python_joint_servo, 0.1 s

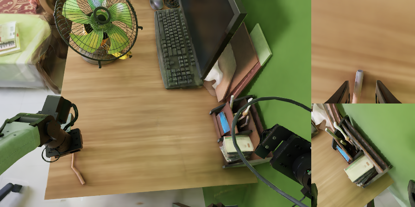R joints -46 51 75 -77 -12 -6, 159 -349 296, 56 -29 -78, -57 -82 -10, 98. L joints -9 93 49 -46 0 -22, 252 191 21, 1 0 -100, 22 -97 0, 29. Camera 95 -61 675, 43 -6 -90, -7 -100 3
right.servo_j([-0.809, 0.885, 1.312, -1.347, -0.203, -0.098])
right.gripper.move(0.098)
left.servo_j([-0.160, 1.625, 0.863, -0.801, -0.004, -0.382])
left.gripper.move(0.029)

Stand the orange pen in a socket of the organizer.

left.servo_j([-0.157, 1.651, 0.826, -0.765, -0.002, -0.379])
